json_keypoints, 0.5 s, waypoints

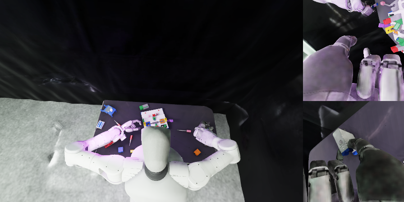R 461 -505 47, 13 -85 -50, -99 -16 1, 21, tips -38 -80 197, -34 -107 196, -18 -75 99, 1 -78 91, 19 -87 80. L 363 141 196, -6 -98 -16, 95 0 -32, 29, tips -44 77 197, -42 114 197, -17 75 101, 3 76 93, 21 82 84. Camera -86 36 1324, 53 2 -85, 8 -100 2
{"right": {"points": [445.2, -402.8, 107.6, 481.5, -501.8, 46.9, 441.1, -508.5, 47.4], "thumb": [-37.9, -80.1, 197.4], "index": [-34.3, -107.0, 195.8], "middle": [-17.6, -74.7, 98.9], "ring": [1.1, -78.3, 90.5], "little": [19.3, -86.8, 80.1]}, "left": {"points": [370.3, 259.1, 216.0, 386.6, 140.9, 188.5, 340.2, 141.0, 204.1], "thumb": [-43.6, 77.1, 197.0], "index": [-41.9, 113.8, 197.2], "middle": [-16.6, 74.8, 100.8], "ring": [2.8, 75.5, 92.7], "little": [20.6, 82.5, 84.1]}}

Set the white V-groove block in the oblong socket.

{"right": {"points": [445.3, -403.0, 119.7, 477.7, -502.6, 58.9, 445.1, -508.0, 59.4], "thumb": [-37.2, -81.5, 196.6], "index": [-33.9, -105.8, 195.3]}, "left": {"points": [370.4, 259.1, 215.9, 387.8, 140.9, 188.1, 339.4, 141.0, 204.3], "thumb": [-43.4, 77.5, 196.8], "index": [-41.7, 113.2, 197.0]}}
